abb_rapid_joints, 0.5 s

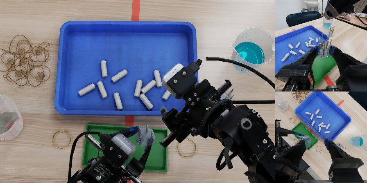R joints 11 46 -33 111 44 9 -52, 280 -91 174, 42 45 -78, 73 -68 0, 39. L joints 12 -19 46 86 -7 9 -9, 226 -40 112, 75 -58 -31, -61 -79 0, 29. Camera 53 -39 900, 32 2 -95, 7 -100 0
T_ROB_R: MoveAbsJ [10.9,46.5,-32.8,111.1,43.5,9.2,-51.8], vmax, fine, tool0;
T_ROB_R: g_MoveTo 39.5;
T_ROB_L: MoveAbsJ [11.8,-18.6,46.5,85.6,-6.6,9.5,-8.8], vmax, fine, tool0;
T_ROB_L: g_MoveTo 29.1;

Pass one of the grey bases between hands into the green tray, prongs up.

T_ROB_R: MoveAbsJ [8.0,47.3,-27.9,98.5,43.8,6.3,-43.9], vmax, fine, tool0;
T_ROB_R: g_MoveTo 39.6;
T_ROB_L: MoveAbsJ [11.3,-12.5,48.1,67.9,-5.7,10.3,-20.9], vmax, fine, tool0;
T_ROB_L: g_MoveTo 23.8;
